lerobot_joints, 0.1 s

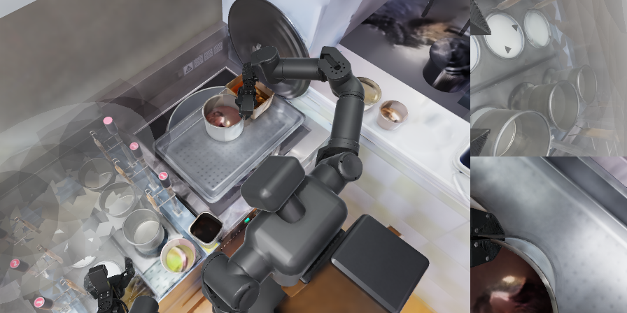R joints 62 -122 -48 -87 -10 -19 68, 485 -327 152, 0 5 -100, 75 66 3, 5. L joints 21 24 44 -133 2 54 -63, 380 439 155, 77 -29 -57, -39 -92 -5, 108. Camera -102 314 1331, 35 -35 -87, -71 -71 0
{"right_j1.pos": 61.5, "right_j2.pos": -121.6, "right_j3.pos": -48.1, "right_j4.pos": -86.9, "right_j5.pos": -10.2, "right_j6.pos": -19.2, "right_j7.pos": 67.9, "right_grip.pos": 5, "left_j1.pos": 20.6, "left_j2.pos": 24.3, "left_j3.pos": 44.2, "left_j4.pos": -133.5, "left_j5.pos": 2.1, "left_j6.pos": 53.8, "left_j7.pos": -63.2, "left_grip.pos": 100}

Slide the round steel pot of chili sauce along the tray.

{"right_j1.pos": 62.9, "right_j2.pos": -123.4, "right_j3.pos": -48.5, "right_j4.pos": -82.5, "right_j5.pos": -11.0, "right_j6.pos": -21.3, "right_j7.pos": 67.7, "right_grip.pos": 0, "left_j1.pos": 20.6, "left_j2.pos": 24.3, "left_j3.pos": 44.2, "left_j4.pos": -133.5, "left_j5.pos": 2.1, "left_j6.pos": 53.8, "left_j7.pos": -63.2, "left_grip.pos": 100}
